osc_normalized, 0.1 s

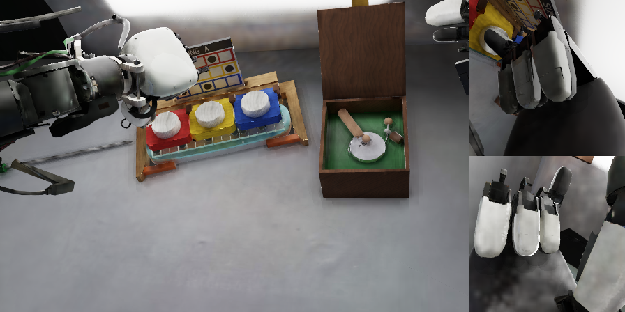R 586 -246 206, 61 78 14, -44 18 88, 42, tips 38 108 70, 42 40 77, 22 76 5, 36 77 -8, 48 76 -26. L 527 151 129, -1 -1 -100, 84 -55 0, 24, tips 37 -92 65, 37 -41 66, 23 -70 6, 37 -68 -8, 51 -65 -21. Camera 6 -211 719, 56 29 -77, 20 -96 -22

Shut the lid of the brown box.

[0.011, 0.017, 0.004, 0.071, 0.057, -0.070, -0.05, 0.000, 0.000, 0.000, 0.000, 0.000, 0.000, 0.000, 0.000, 0.000, 0.000, 0.000, 0.000, 0.000, 0.000, 0.000, -0.001, 0.007, 0.000, 0.000, 0.000, 0.000, 0.38, 0.000, 0.000, 0.000, 0.000, 0.000, 0.000, 0.000, 0.000, 0.000, 0.000, 0.000, 0.000, 0.000, 0.000, 0.000]
